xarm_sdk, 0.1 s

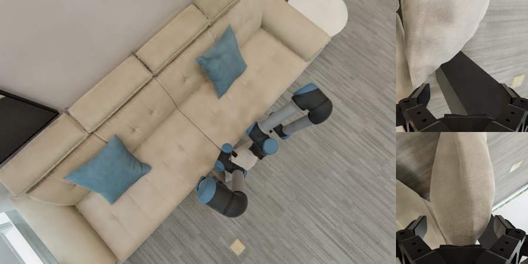R 60 -310 -105, -16 83 -53, -84 17 51, 85. L 108 56 -10, -40 25 -88, -91 0 41, 85. Camera 303 196 1428, 12 -12 -98, -71 -70 0
right.set_servo_cartesian([59.8, -309.8, -105.4, 136.0, 42.6, -134.3])
right.set_gripper_position(850)
left.set_servo_cartesian([107.5, 56.4, -9.6, 155.0, 13.3, -96.2])
left.set_gripper_position(849)

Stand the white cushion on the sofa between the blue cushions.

right.set_servo_cartesian([58.6, -304.3, -109.1, 136.0, 42.1, -134.3])
right.set_gripper_position(780)
left.set_servo_cartesian([107.5, 56.4, -9.6, 154.9, 13.3, -96.2])
